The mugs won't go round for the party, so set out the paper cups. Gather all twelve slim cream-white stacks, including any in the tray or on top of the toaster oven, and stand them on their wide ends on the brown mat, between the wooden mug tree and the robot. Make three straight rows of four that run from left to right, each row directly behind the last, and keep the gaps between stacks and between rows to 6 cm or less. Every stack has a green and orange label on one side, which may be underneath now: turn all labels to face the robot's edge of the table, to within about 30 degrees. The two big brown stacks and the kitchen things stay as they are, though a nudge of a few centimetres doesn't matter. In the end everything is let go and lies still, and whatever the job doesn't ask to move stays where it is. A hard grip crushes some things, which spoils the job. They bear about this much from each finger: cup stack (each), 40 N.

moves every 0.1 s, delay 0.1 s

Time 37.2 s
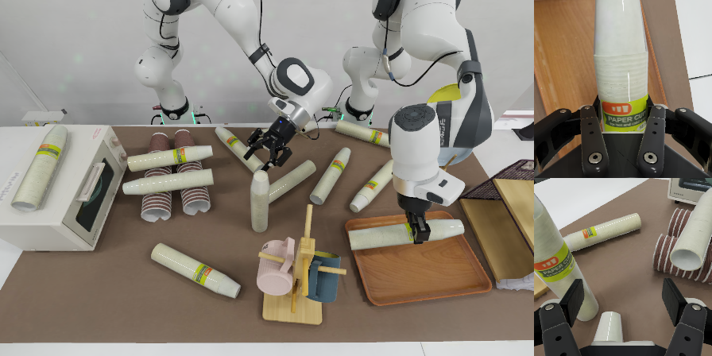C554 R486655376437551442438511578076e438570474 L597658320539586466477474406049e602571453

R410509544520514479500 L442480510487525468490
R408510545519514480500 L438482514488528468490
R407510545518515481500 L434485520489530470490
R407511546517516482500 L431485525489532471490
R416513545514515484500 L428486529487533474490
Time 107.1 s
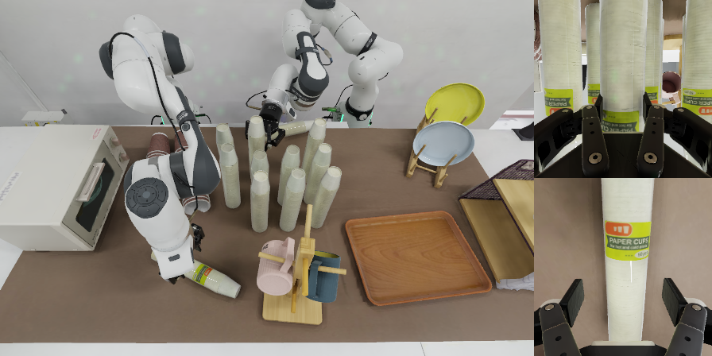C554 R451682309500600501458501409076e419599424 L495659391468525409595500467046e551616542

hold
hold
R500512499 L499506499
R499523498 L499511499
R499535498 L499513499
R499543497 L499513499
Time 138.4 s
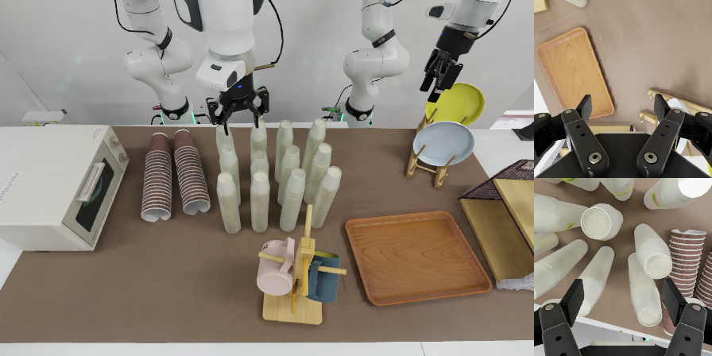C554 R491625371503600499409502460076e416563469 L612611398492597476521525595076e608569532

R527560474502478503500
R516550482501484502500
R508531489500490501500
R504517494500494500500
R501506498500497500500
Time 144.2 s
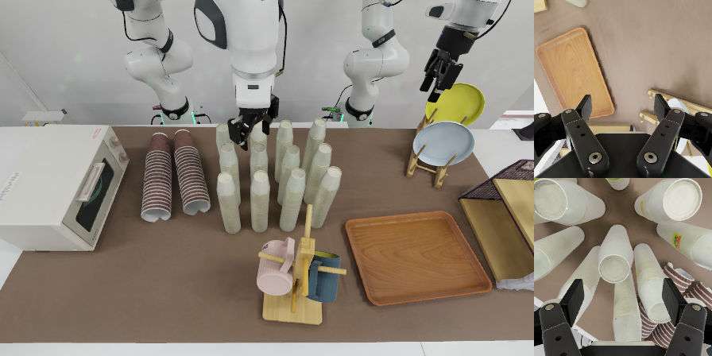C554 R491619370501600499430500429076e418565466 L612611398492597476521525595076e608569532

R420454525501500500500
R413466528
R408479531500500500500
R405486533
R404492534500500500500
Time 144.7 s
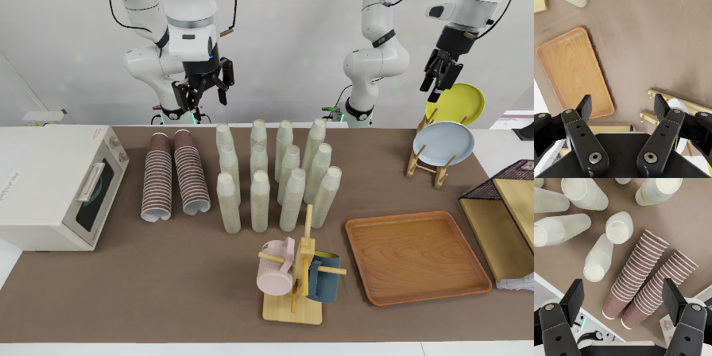C554 R465605375501600499431500428076e409560479 L612611398492597476521525595076e608569532

R404496535500500499500
R405500534
R406503532
R415504529501501500500
R424504525502501501500
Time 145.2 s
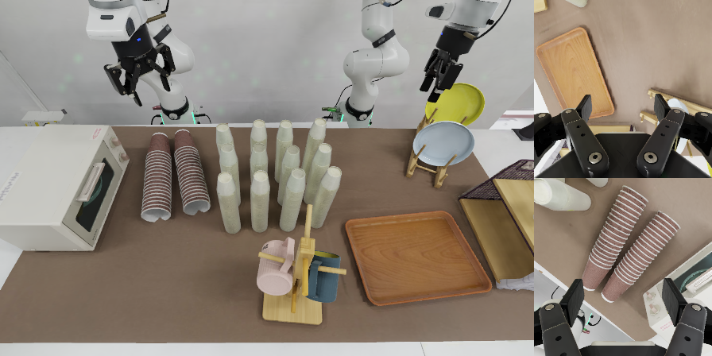C554 R427603385502600498431500428076e400559499 L612611398492597476521525595076e608569532

R443503519502501502500
R457503513502501504500
R472502509502501504500
R482501507502501504500
R487499506502501504500
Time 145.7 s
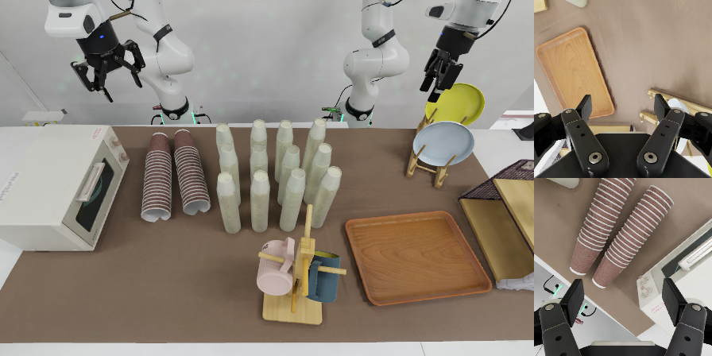C554 R415604389503600499430502428076e398560505 L612611398492597476521525595076e608569532

R487498506501500504500
R487498506501500504500
R488498505501500504500
R490498505
R494497504
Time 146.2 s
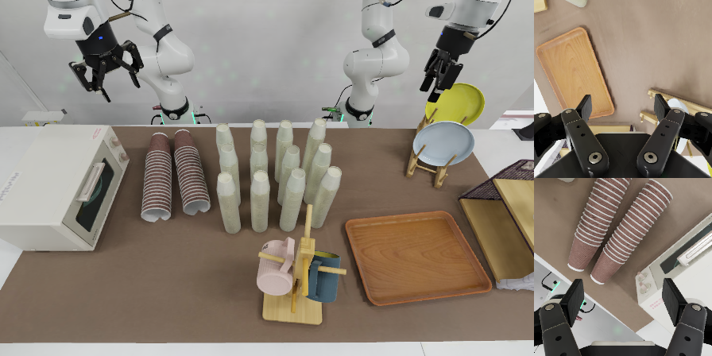C554 R413605390501600500430501428076e398560505 L612611398492597476521525595076e608569532

R497497502
R500498501
hold
R502500499
R502500499
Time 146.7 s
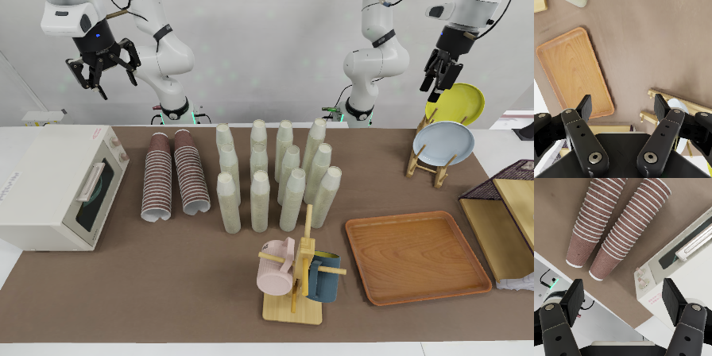C554 R411604391500600500430500428076e397560506 L612611398492597476521525595076e608569532

hold
hold
hold
hold
hold
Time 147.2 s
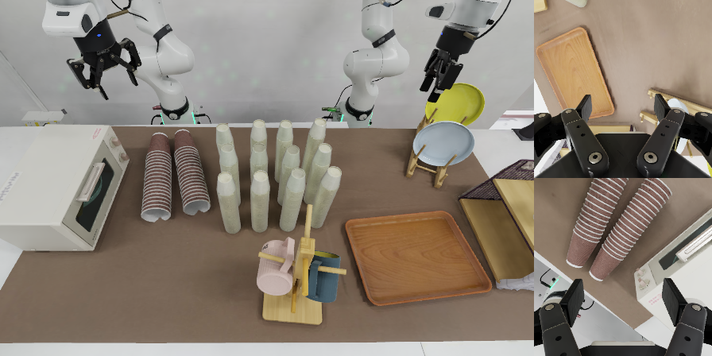C554 R411604391500600500431500428076e397560506 L612611398492597476521525595076e608569532

hold
hold
hold
hold
hold
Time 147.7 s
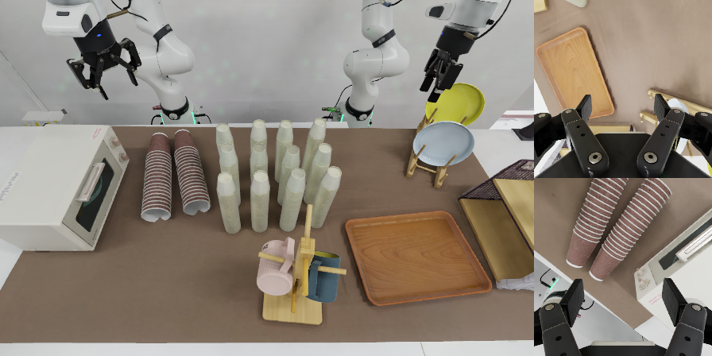C554 R411604391500600500431500428076e397560506 L612611398492597476521525595076e608569532

hold
hold
hold
hold
hold
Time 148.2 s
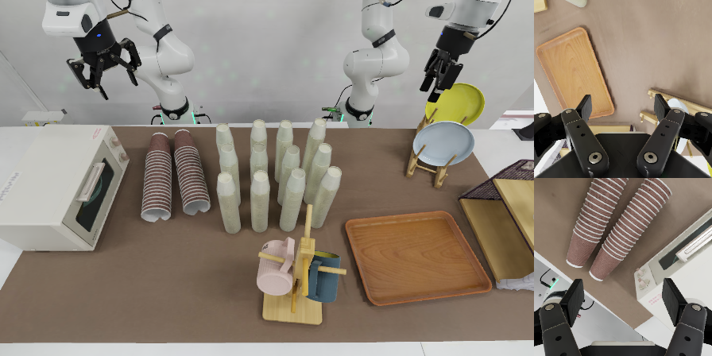C554 R411604391500600500431500428076e397560506 L612611398492597476521525595076e608569532

done
